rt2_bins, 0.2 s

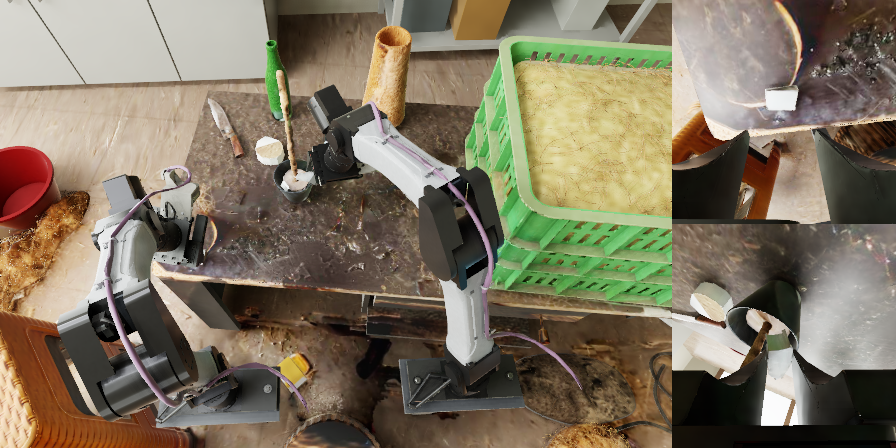R 415 40 113, 32 18 -93, -92 -17 -35, 23. L 266 311 64, 43 -13 -89, -26 -97 1, 62. Camera -106 19 850, 48 -2 -88, -5 -100 0

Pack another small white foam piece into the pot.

0 128 128 128 128 128 129 236 128 128 128 128 128 128 72
